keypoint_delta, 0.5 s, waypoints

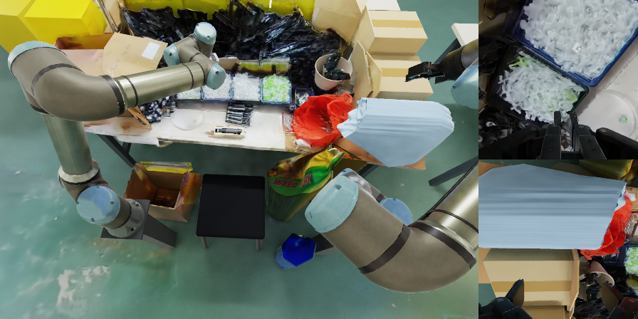R 554 548 542, 0 88 48, -100 -3 4, 88. L -216 828 799, -31 94 15, 46 29 -84, 12. Camera 972, -1 90 44, 100 1 0

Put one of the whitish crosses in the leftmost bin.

L466573523500497519506502496
